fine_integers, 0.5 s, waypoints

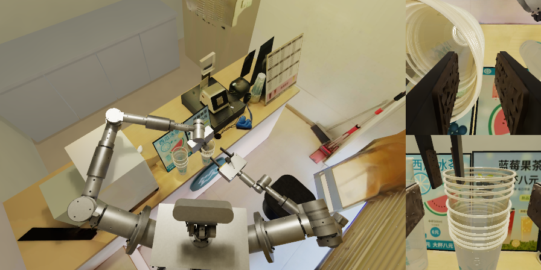R 421 -75 258, 66 75 1, 75 -66 0, 78. L 451 14 262, 8 -7 -99, -69 72 -10, 26. Camera -117 7 1362, 51 1 -86, 5 -100 2
42085,-7488,25846,-17124,-7711,-17224,7800,45054,1378,26241,-11483,28715,-1443,2551

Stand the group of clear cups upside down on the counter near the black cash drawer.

42360,-7518,25865,-17125,-7703,-17221,7800,45050,1381,25970,-11471,28717,-1418,2028
